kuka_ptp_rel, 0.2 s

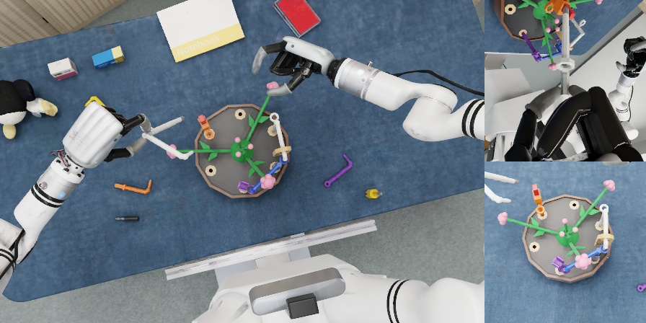R joints 63 -56 7 -94 -80 32 77, 440 -58 307, -29 96 0, 94 28 -17, 46, tips -23 96 123, -38 135 140, -30 83 79, -44 83 63, -60 81 54. L joints -45 -62 7 -71 106 89 -35, 387 192 319, -26 -81 -52, 65 -55 53, 10, tips 15 101 114, 42 112 136, 32 81 77, 43 81 61, 56 86 48. Camera 225 42 1008, 10 -2 -99, -24 -97 0

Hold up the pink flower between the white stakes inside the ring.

R: PTP_REL {A1 -2.98, A2 -2.85, A3 -0.41, A4 -0.96, A5 7.57, A6 2.38, A7 -8.07}
R: GRIP(53.0)
L: PTP_REL {A1 1.47, A2 -2.24, A3 0.29, A4 3.90, A5 0.50, A6 1.49, A7 -1.08}
L: GRIP(0.0)
